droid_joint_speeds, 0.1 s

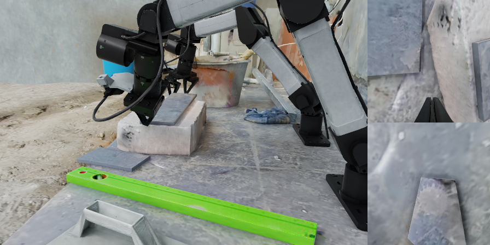R joints -31 135 123 -63 -1 -4, 448 -472 71, 22 -12 -97, -45 -89 0, 97. L joints -6 117 97 -56 27 -1, 437 89 109, 19 -47 -86, -18 -88 44, 2. Camera 247 797 305, 14 -95 -27, -99 -14 0

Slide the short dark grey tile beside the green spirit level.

[0.00, 0.00, 0.00, 0.00, 0.00, 0.00, 0.00, -0.10, 0.16, -0.17, 0.28, -0.01, -0.11, 0.98]
